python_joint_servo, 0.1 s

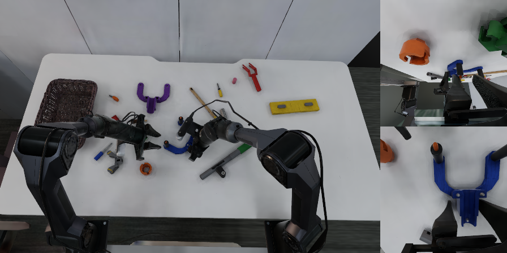R joints 38 121 -68 7 27 -30, 312 -35 20, 10 23 -97, 88 -47 -2, 61. L joints -7 116 -51 -73 47 -38, 310 112 62, 3 -70 -71, 100 4 0, 39. Camera -9 15 903, 41 -3 -91, -1 -100 3
right.servo_j([0.656, 2.116, -1.179, 0.119, 0.474, -0.523])
right.gripper.move(0.061)
left.servo_j([-0.124, 2.033, -0.890, -1.268, 0.812, -0.668])
left.gripper.move(0.039)

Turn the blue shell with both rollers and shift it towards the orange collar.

right.servo_j([0.657, 2.118, -1.175, 0.117, 0.448, -0.519])
right.gripper.move(0.062)
